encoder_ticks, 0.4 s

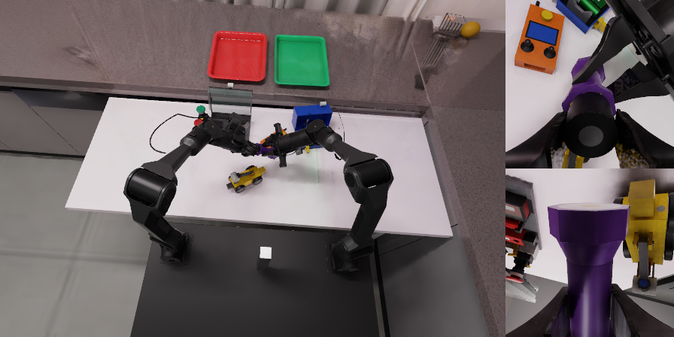R joints 20 110 -71 60 52 59, 338 0 136, 3 75 -67, -96 -16 -23, 30. L joints -21 92 -62 -52 43 47, 319 48 181, 25 -64 -73, -64 -68 37, 35. Camera -179 37 995, 46 0 -89, 5 -100 2
2279,3303,1239,2725,2635,2720,30,1804,3093,1346,1460,2536,2582,35

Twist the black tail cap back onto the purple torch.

2278,3303,1239,2725,2635,2720,0,1800,3086,1381,1390,2492,2654,0
